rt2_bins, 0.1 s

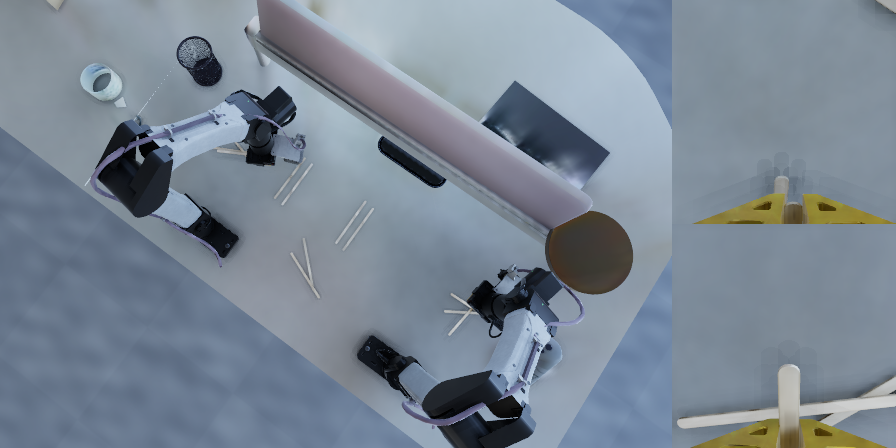R 255 -380 40, -4 1 -100, -13 -99 0, 5. L 251 275 40, -5 1 -100, -87 -50 4, 5. Camera 124 -43 964, 9 7 -99, 58 -81 -1

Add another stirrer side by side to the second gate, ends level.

0 128 128 128 128 129 128 255 128 128 128 128 128 128 255
